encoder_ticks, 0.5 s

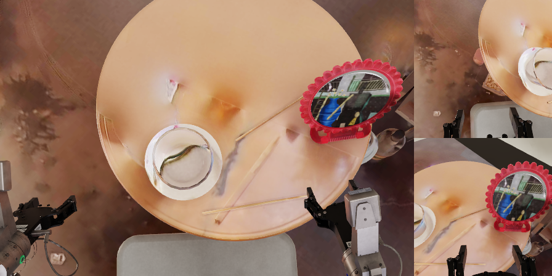R joints -59 17 1 -127 8 12 -3, 259 -235 224, 80 11 -59, 14 -99 0, 70. L joints 48 82 13 -129 -85 0 29, 260 279 201, 54 -20 -82, -2 -97 22, 69. Camera 147 -3 1199, 22 -1 -98, -4 -100 0
1373,2240,2056,602,2136,2187,2013,70,2593,2977,2197,582,1075,2047,2382,69

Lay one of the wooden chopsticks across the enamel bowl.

1415,2230,2028,637,2171,2180,1983,70,2595,2979,2195,580,1074,2046,2382,69
